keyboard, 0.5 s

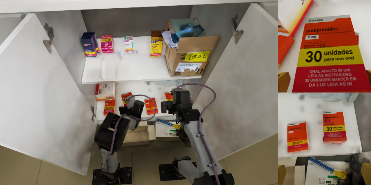R 182 724 415, -2 75 66, 100 0 4, 94. L -76 886 504, -28 53 80, 95 5 30, 93. Camera 938, -1 82 57, 100 1 0

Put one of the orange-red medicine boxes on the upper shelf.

R> d17 f54 w23 i6 q1 j1 L> f7 w3 x11
